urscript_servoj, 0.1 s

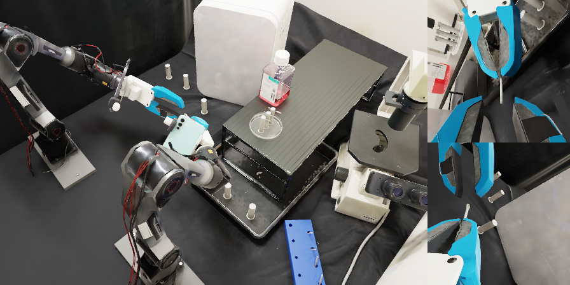R joints 1 90 -28 -74 -59 119, 334 -25 124, 49 81 -31, 67 -13 73, 2. L joints 11 88 -30 89 -63 163, 327 34 140, 42 -84 -35, -49 11 -86, 30. Camera -108 -562 904, 44 44 -79, 71 -71 0
servoj([0.0251, 1.5795, -0.4843, -1.2939, -1.0210, 2.0739]) # right
rq_move(251) # right
servoj([0.1933, 1.5274, -0.5160, 1.5465, -1.1041, 2.8511]) # left
rq_move(200) # left

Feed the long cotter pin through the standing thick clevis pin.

rq_move(255) # right
servoj([0.1579, 1.5552, -0.5234, 1.5082, -1.0767, 2.8719]) # left
rq_move(199) # left
